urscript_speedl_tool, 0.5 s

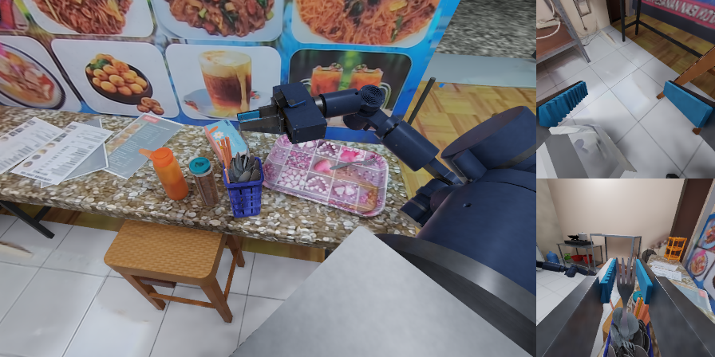R -54 346 460, -97 2 -25, -25 -3 97, 23. L -652 840 10, -51 66 55, 75 3 66, 91. Base. Head -42 50. Camera 682, 0 76 65, 100 1 0

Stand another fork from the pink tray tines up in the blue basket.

speedl(in_tool([-0.039, 0.000, 0.003, 0.00, 0.00, 0.00]), a=5) # right
rq_move(255) # right
speedl(in_tool([0.000, 0.000, 0.000, 0.00, 0.00, 0.00]), a=5) # left
rq_move(1) # left
set_base([0.000, 0.000, 0.000])
set_head([0.00, 0.00])
